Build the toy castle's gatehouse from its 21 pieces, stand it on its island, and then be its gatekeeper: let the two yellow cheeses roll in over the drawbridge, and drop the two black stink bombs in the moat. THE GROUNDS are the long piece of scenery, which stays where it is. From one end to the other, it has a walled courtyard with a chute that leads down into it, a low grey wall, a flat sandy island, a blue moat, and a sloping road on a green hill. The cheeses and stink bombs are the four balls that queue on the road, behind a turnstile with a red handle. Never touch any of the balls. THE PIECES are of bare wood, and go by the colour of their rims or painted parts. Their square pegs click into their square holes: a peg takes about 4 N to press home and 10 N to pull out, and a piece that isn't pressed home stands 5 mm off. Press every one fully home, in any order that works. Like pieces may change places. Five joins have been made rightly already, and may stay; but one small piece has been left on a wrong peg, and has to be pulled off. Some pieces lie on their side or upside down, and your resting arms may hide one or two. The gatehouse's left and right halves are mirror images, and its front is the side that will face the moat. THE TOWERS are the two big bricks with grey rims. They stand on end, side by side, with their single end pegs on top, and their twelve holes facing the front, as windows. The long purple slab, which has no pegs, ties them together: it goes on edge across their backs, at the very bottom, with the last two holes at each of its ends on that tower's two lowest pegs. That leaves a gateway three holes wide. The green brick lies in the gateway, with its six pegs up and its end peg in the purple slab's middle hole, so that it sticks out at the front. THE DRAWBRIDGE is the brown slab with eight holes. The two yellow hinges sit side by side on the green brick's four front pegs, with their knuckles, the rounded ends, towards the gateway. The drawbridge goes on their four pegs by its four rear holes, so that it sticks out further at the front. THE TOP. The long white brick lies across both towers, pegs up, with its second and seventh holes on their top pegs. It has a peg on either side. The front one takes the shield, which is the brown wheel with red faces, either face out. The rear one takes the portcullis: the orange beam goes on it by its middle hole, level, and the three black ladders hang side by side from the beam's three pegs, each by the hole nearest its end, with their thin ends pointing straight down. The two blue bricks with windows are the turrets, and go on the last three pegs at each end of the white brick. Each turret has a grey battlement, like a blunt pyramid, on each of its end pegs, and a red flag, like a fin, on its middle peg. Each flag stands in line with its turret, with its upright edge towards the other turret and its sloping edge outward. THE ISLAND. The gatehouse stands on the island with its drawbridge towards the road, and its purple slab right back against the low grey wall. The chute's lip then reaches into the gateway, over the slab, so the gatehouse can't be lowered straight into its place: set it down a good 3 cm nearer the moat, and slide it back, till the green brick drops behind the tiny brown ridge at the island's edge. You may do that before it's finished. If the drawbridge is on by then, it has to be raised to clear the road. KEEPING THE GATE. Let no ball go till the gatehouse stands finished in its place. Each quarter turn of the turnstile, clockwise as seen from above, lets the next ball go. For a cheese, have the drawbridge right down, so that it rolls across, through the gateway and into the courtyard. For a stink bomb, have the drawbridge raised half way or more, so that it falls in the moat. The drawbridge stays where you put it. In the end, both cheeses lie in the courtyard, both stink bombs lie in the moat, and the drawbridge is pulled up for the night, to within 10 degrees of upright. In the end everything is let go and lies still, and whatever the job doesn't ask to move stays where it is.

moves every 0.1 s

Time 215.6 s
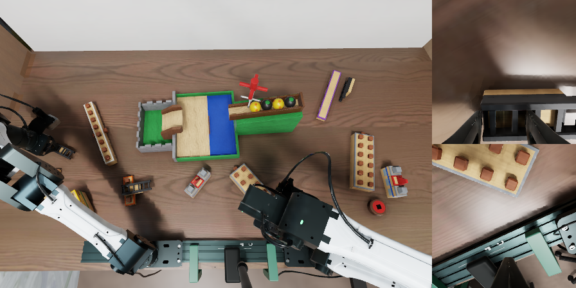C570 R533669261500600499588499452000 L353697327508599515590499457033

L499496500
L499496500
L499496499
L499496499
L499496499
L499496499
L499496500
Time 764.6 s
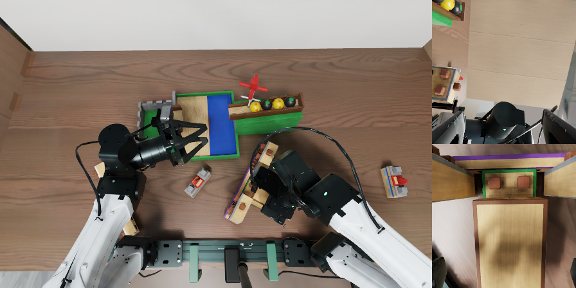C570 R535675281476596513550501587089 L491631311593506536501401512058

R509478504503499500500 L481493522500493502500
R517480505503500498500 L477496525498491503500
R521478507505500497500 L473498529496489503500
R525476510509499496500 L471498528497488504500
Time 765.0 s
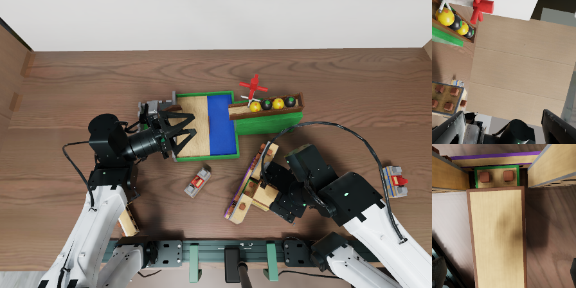C570 R540667282476596516553499585089 L483633318589511545502402521058

R531477511511499494500 L469499527497488504500
R536477513513499493500 L467500527497487504500
R527485510510498493500 L478497520500491504500
R528487507510497491500 L476498519499491504500
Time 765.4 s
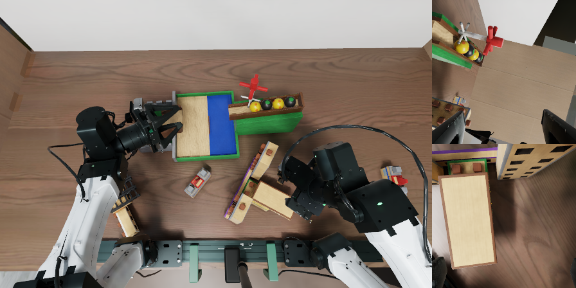C570 R549660285480594528555488582089 L474636325582518554501404529058

R533486504511498490500 L470500520497490504500
R539482504513499489500 L463502523496488504500
R536483503513498488500 L462504520496487504500
R531487501510497487500 L461504518496488505500
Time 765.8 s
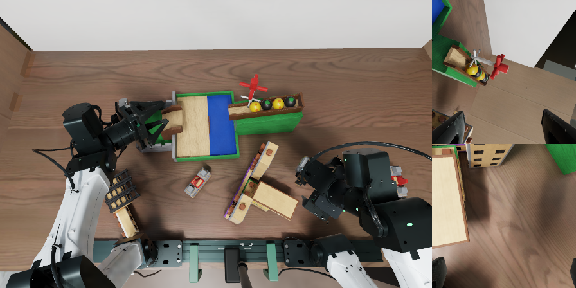C570 R560654286487590541557472578089 L462641330574525562499408538058

R529490498508497487500 L461505517495488505500
R524494498507497488500 L459505515495488505500
R520498498505497489500 L458506512494488505500
R517501497503497490500 L458506511494489505500
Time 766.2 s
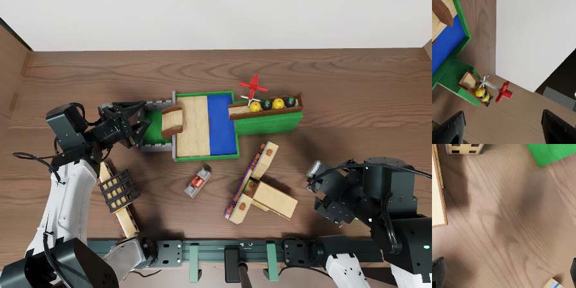C570 R566650285494586550554460575089 L449646333564534569494413549058

R513504498501498492500 L458507508494489505500
R508506498499498494500 L458507506494489505500
R505507499498499495500 L458508504493489504500
R505508499497499496500 L458509501493490504500
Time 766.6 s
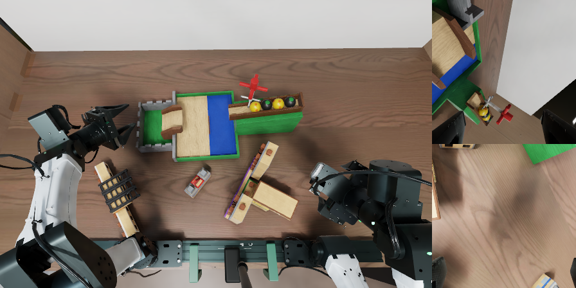C570 R568649285497585552552457574089 L436651333554543572488419558058

R505508499497500497500 L457510498492490503500
R504508499497499497500 L458510496492491504500
R504508499497499497500 L458510493492491503500
R504508499497500497500 L459510491491491503500
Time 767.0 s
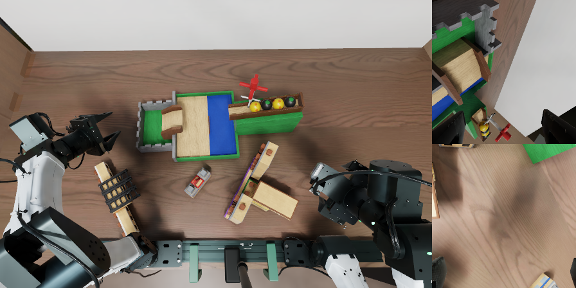C570 R568649285497585552551457574089 L422657329546552572480428566058

R504508499497500497500 L460511489491491503500
R504508499497500497500 L461511486491492502500
R504508499497500497500 L462511483490493501500
R504508499497500497500 L462512481490493501500
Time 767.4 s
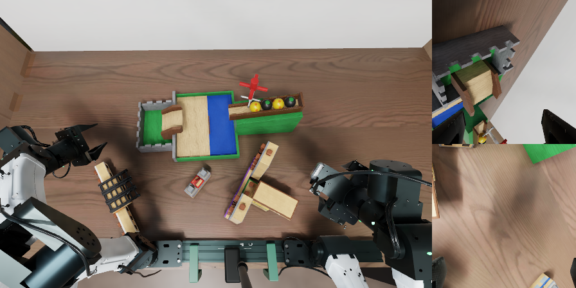C570 R568649285497585552551457574089 L411663323540561568470438573058

R504508499497500497500 L474506490494496503500
R504508499497500497500 L476506487494496502500
R504508499497500497500 L476508481492496500500
R503508499497500498500 L470512475490494498500
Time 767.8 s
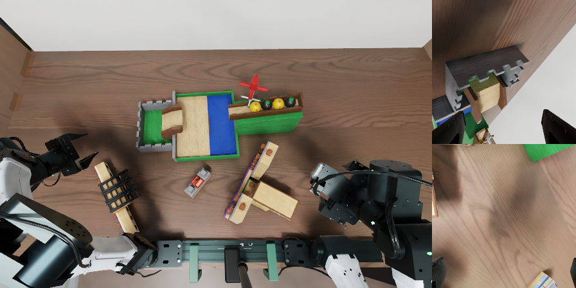C570 R568649285498586552551456574089 L403667316537567565463447576058

R502507499497499498500 L477507484493496500500
R501506499 L480507482493497500500
R501506499 L481507476492497498500
R501506499 L477511469490496496500
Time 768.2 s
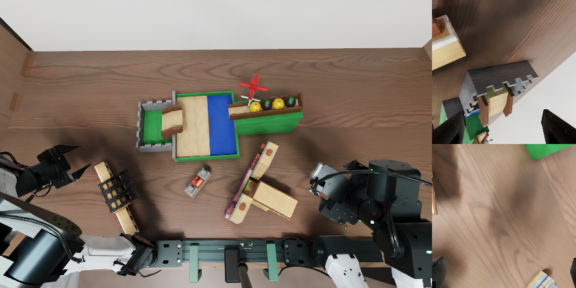C570 R569650285498586551550456575089 L398671308537571560455457579058

R501506499 L478512466490496495500
R501506499 L481512464490497494500
R501506499 L484511464490498494500
R501506499 L489512463491499493500
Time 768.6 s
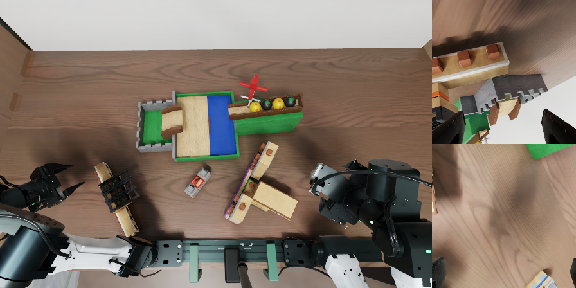C570 R569650285499586551550457575089 L393675295542573554446473580058

R500504499 L494511461491500492500
R500502500 L497511463492501491500
L502511464493503491500
L507511467495504490500
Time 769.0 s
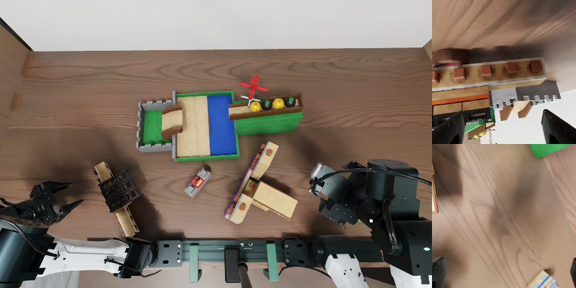C570 R569651285499587550550457576089 L394679282552571548442488580058

L509510470496504491500
L513511477497506492500
L516510483497506493500
L519509488498506493500
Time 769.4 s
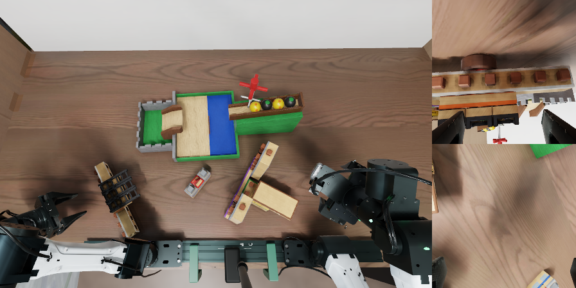C570 R569651285499587550550457576089 L397682276558568544444494583058

L518508489498505493500
L516506491498504493500
L512504493498503494500
L512504496498502495500
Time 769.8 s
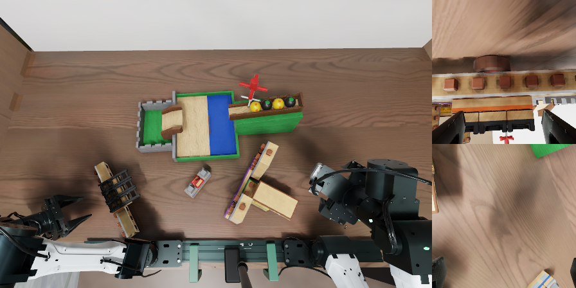C570 R569651285499587550550457576089 L400684274562567542446496584058

L512504497499502496500
L513505498499502496500
L511506499499502497500
L509505500499502498500
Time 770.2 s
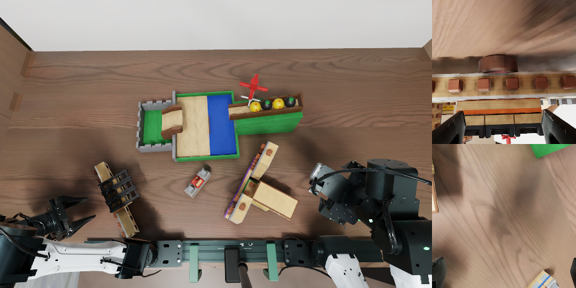C570 R569651285499587550550457576089 L402685273563565542447498585058

L507503500
L505502500
L505502499
L505502499
L505501499
L504501500
L504501500
L504501500
L509506503
L512509505
